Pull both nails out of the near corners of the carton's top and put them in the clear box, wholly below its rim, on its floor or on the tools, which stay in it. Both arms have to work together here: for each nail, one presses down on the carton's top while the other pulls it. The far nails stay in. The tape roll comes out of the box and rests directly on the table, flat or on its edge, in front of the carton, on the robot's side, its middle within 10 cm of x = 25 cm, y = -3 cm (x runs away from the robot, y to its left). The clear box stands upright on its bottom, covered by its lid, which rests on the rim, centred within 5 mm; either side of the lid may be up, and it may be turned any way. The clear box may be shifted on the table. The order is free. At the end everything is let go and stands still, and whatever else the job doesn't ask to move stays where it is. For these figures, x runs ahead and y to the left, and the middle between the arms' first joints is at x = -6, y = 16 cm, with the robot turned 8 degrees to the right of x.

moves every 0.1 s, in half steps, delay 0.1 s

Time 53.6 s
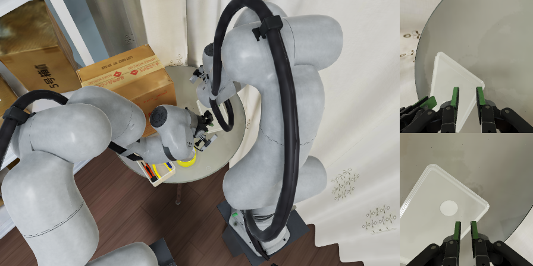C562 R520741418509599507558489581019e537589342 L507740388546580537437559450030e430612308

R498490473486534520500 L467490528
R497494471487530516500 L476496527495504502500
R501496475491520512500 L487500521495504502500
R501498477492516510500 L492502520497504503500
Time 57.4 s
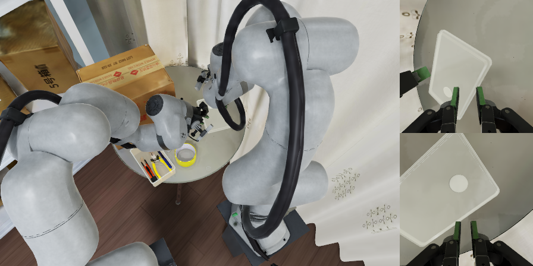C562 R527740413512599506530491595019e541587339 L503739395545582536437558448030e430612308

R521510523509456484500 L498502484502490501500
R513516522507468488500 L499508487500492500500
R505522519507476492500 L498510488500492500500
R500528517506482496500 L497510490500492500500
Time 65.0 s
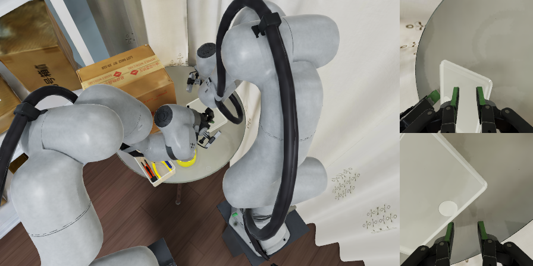C562 R518742421515598510519488597040e537591346 L507739390543581540441559445030e436611308

R497474469494538519500 L473494509497500501500
R501476470493538519500 L471498512
R509474473493540517500 L473500515
R513472477491542516500 L471500519497500501500
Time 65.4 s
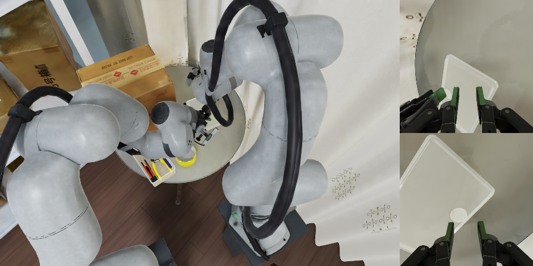C562 R514743417505600502541496591040e539591345 L504738392542581541442558444030e435610307

R516472481492544514500 L473502519
R516470483492544514500 L475504520
R515470484491544512500 L473506519499502502500
R516476487492536510500 L478514517
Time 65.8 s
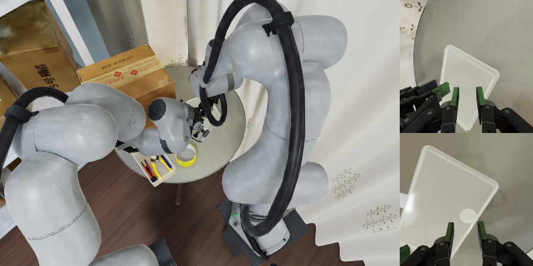C562 R513743414496600495561506579040e541591345 L501738395541581541442558442030e433610307

R519482490493528508500 L481522514
R520486497493520506500 L487526510
R522490500496514505500 L490528509
R520496504499508504500 L495530507
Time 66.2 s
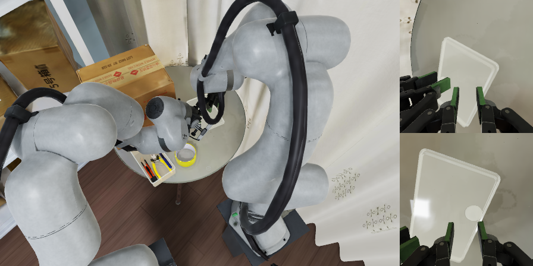C562 R512743411491599490570513570040e542591345 L499739397541582541443558442030e433611308

R519500507 L496530505
R518504509499502502500 L499528504
R515500510 L497526503
R515500510 L497526501
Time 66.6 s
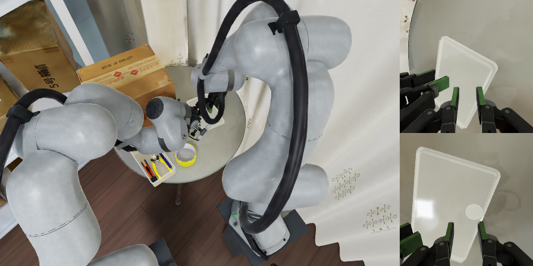C562 R513744411490599489571515569040e543591346 L499740397541582541443558442030e433612308

R515500510 L497526501
R515500510 L497526501
R515500510 L497526501
R515500510 L497526501
R515500510 L497526501
R515500510 L497526501
R512494507 L499510502500502500500
R507488503502496501500 L499492502
R502484505 L500482496
R500480506 L498472488
R499480519 L491476475
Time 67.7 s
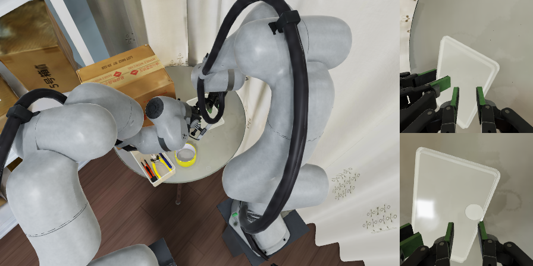C562 R513744411490599489572515568040e543591346 L500739398541581541443558442030e432612308

R497478529 L483482461
R496480537 L476496452
R497484540 L474506451
R501488535 L479506461
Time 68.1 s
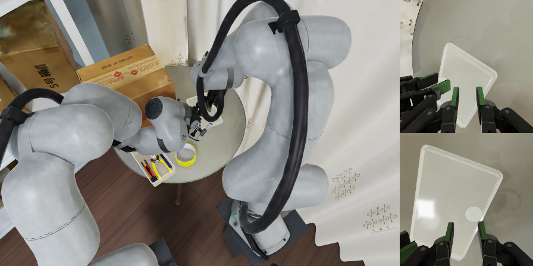C562 R512743412489599488571516568040e543591346 L499738395541582540443558442030e432610307

R504492527 L485506473
R507496520 L490508483
R509498516 L492510488
R509500514 L493512491
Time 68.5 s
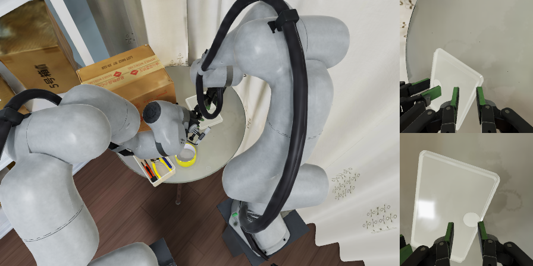C562 R511743415489599488571516568040e543592348 L498740391541582540443557441030e431610306

R509502514 L492516493
R509506514 L491520494
R509506514503496499500 L493518495
R510506513503496497500 L495514496
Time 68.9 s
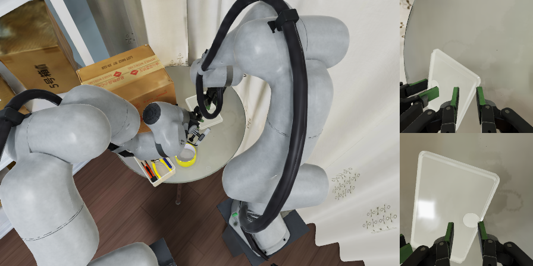C562 R511743415489599488571516568040e543592348 L497742391541582539443557440030e430611307

R510506513503496497500 L496510499
R510506513503496497500 L496506499506502502500
R510506513503496497500 L496506499506502502500
R510506513503496497500 L496506499
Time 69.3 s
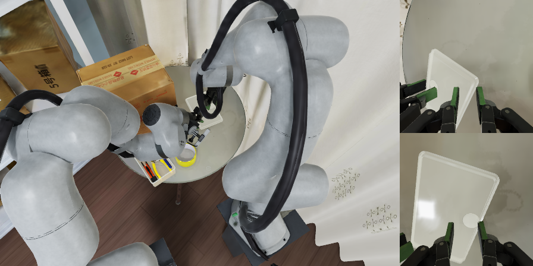C562 R510743415489599488571516568040e543592348 L497742391541582540443557441030e430612307

R510504513503496497500 L499506497
R510504513503496497500
R510504513503496497500
R510504513503496497500
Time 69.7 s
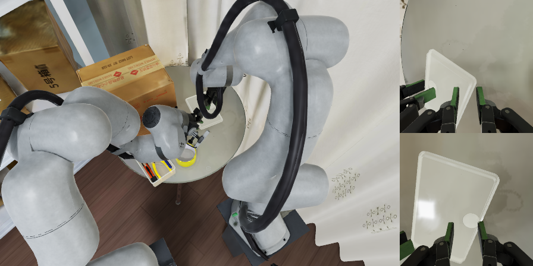C562 R510743415489599488571516568040e543592348 L497743391541582541443558442030e430612308

R512504513503496497500
R512504513503496497500
R512504507503496497500 L497498512
R513504501503496497500 L496500522
R511504500503492497500 L506498522500496500500
R509504499503490497500 L519500516
R509504499503488497500 L534500507498492499500
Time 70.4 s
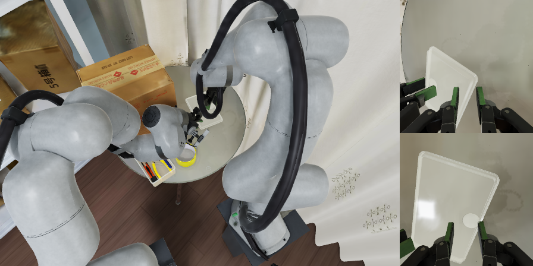C562 R510743415489599488571516568040e543593348 L497743392540582542442558443030e431612308

R506504500503486499500 L540500501498490499500
R504504500503484499500 L542500497497486497500
R504504500503482499500 L543500494496486499500
R505504498503480499500 L543502494494484498500
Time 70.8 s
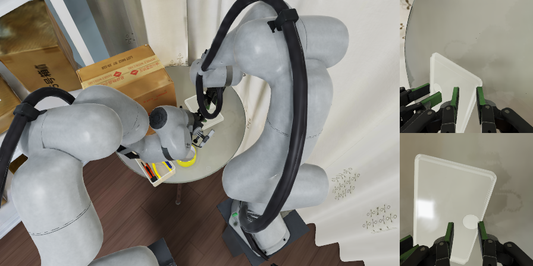C562 R510744415489599489569516570040e543593348 L502742392539581544444559442030e437612309

R505504498503480499500 L543504494494484498500
R503502497501480498500 L545504496494484498500
R503502497501480498500 L541504499494486498500
R506500496501482498500 L524502499496488499500
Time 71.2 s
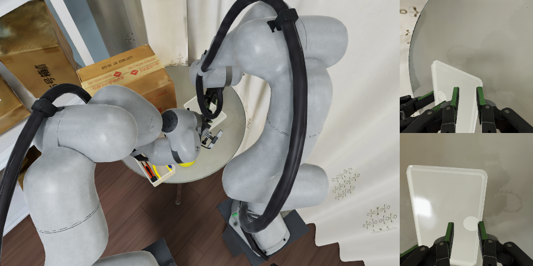C562 R510744415489599489566515573040e543593349 L507742391537581546447559439030e443612309

R509500495501484498500 L508502497494490498500
R509500493501486498500 L484502502494492498500
R511500494501488498500 L467500506494492498500
R511500494501488498500 L457500517494494498500
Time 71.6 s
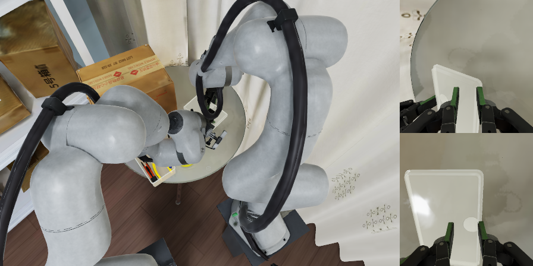C562 R509744415490599489565515575040e543593349 L509743391536581546448558438030e446612309

R511500494501488498500 L452500524494494498500
R511500494501488498500 L461498521495496496500
R511500494501488498500 L470500520495500496500
R511500494501490498500 L480500518495500496500
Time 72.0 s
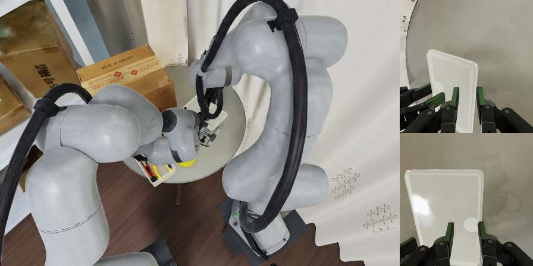C562 R509744415490599489564515575040e543593349 L502742394534581548449559437030e443612309

R511500494501490498500 L487502516493502495500
R511500494501490498500 L491502516493502495500
R511500494501490498500 L494502515493502495500
R511500494501490498500 L496506516495502496500
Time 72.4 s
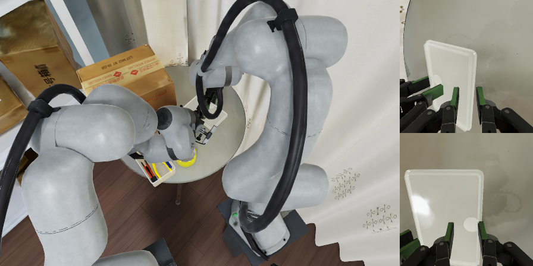C562 R509744415490599489564515575040e543593349 L499742395534581548449558436030e441612309

R511500494501490498500 L498510516495502496500
R511500494501490498500 L500510515495502496500
R511500494501490498500 L501510513495502496500
R511500494501490498500 L501508509495502496500
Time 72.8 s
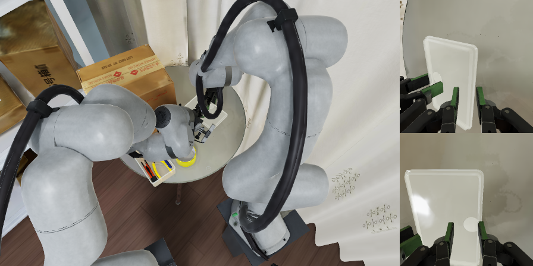C562 R509744415490599489564515575040e543593349 L498743397534581548450559436030e440612310

R511500494501490498500 L501506507494502498500
R511500494501490498500 L502504505494502498500
R511500494501490498500 L502504505494502498500
R511500494501490498500 L500502504
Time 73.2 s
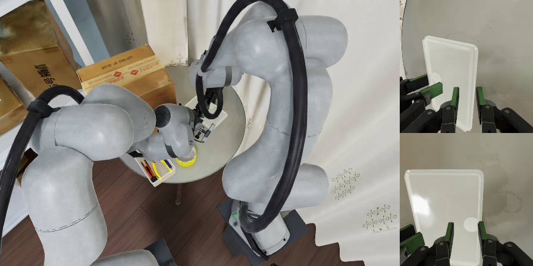C562 R509744415490599489564515575040e543593349 L498743397534581547449558436030e440613310

R511500494501490498500
R511500494501490498500
R511500494501490498500
R511500494501490498500 L504500500
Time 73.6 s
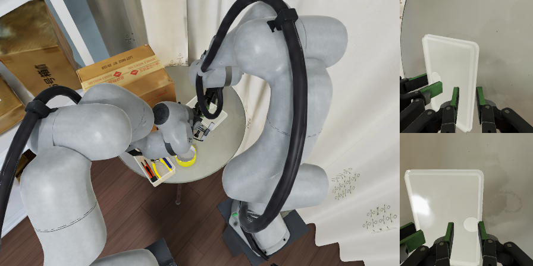C562 R509744415490599489564515575040e543593349 L498744398535582546450558436030e439613310

R511500494501490498500
R511500494501490498500
R511500494501490498500
R511500494501490498500
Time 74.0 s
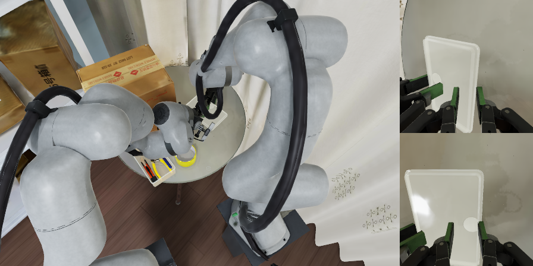C562 R509744415490599489564515575040e543593349 L498744398535582546450558436030e438614310

R511500494501490498500
R511500494501490498500 L492498503500502500500
R511500494501490498500 L486498509500506500500
R507500492501490498500 L490498513
R504500491501492498500 L496500516
R496500488501494498500 L508502518
R491500486 L518504520
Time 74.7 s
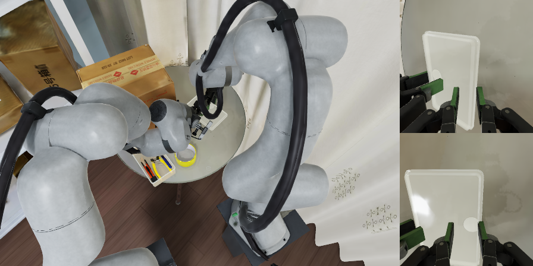C562 R509744415490599489564515575040e543593349 L497743400536582545448557436030e437614310

R487500484 L519504518
R486500481 L517504516
R486496481 L517496516
R486492481 L517486516
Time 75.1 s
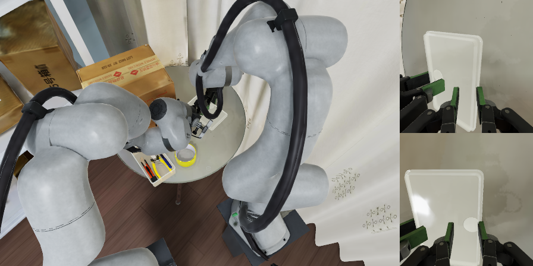C562 R509744415490599489564515575040e543593349 L497743401536582544448557436030e437614310

R486488481 L517478516
R486484481 L517468516
R484474476498496499500 L514454512
R481462471496496500500 L512440509
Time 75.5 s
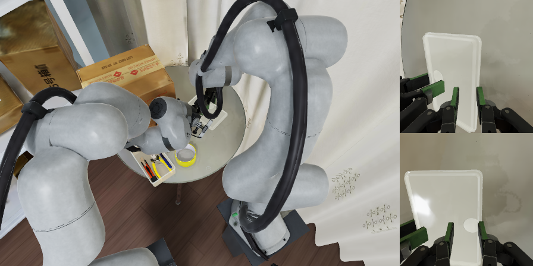C562 R509744416489599489564515575040e543593349 L497743401537582543448557436030e437613310

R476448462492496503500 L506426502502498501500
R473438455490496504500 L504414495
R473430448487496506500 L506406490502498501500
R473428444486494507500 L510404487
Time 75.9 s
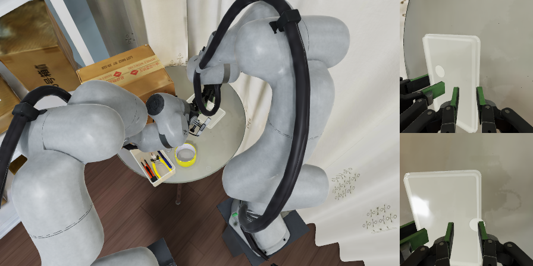C562 R506740415487598487565518574040e543592347 L495739400536584542446555436030e437609307

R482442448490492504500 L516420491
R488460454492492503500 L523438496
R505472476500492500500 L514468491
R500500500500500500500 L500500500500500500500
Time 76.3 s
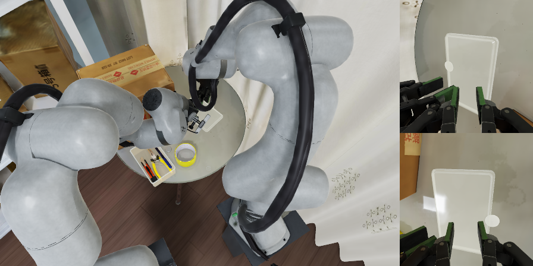C562 R501735411484597482564524573040e542589343 L494732399535583542446555437029e436604302

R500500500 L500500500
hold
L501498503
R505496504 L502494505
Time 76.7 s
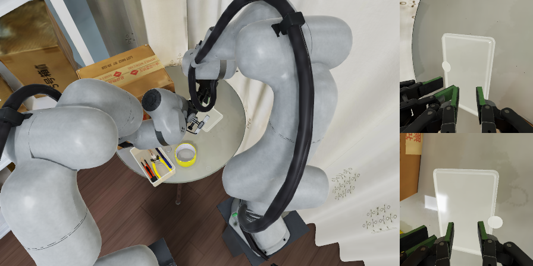C562 R501736410484597481564525573040e543590344 L494732398536584541445555437029e436604302

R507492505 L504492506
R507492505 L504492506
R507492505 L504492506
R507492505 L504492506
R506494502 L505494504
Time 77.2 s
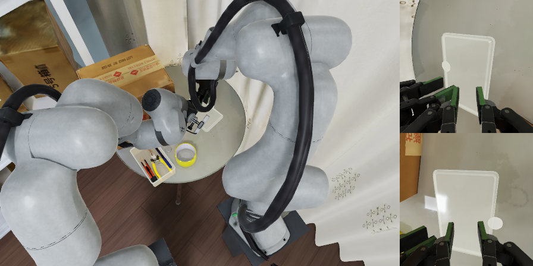C562 R500736411484597482564524573040e543590344 L493732399536584542445555437029e436604303

R506494500 L504496501
R505496498 L504496500
R506498496
R504498495
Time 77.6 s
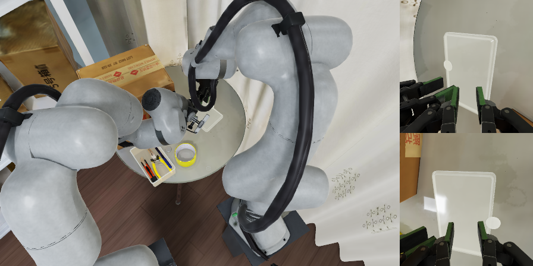C562 R501735412484597483564524573040e543590344 L494732399536583542446555437029e436604303

R504500495
R502500494
R502500494
R502502494
R515502500 L499504487
R531504504 L500508478
R541510499504502495500 L502516473501502498500
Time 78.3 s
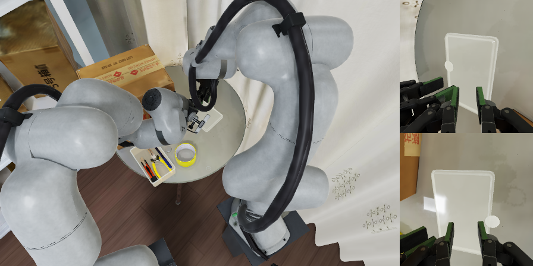C562 R501735412484597483564523573040e543589343 L495731399536583542445556437029e436604303

R548514498507502494500 L504524469
R550514498507502492500 L497532469501502498500
R542508502507500492500 L490532477
R540504503507500492500 L487532480
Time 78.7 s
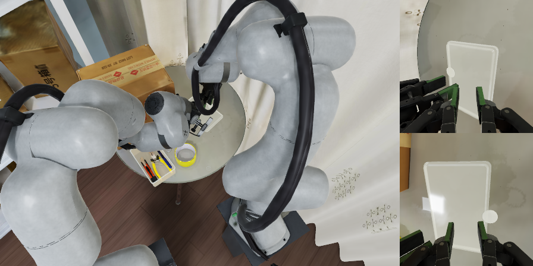C562 R506737410486598484566521572040e543589343 L498732396537582543445557439029e436605303

R536502506507502492500 L486530481499502497500
R537502504509502493500 L486530481
R537504504509502493500 L487530480
R537504504507502494500 L487532480501502498500
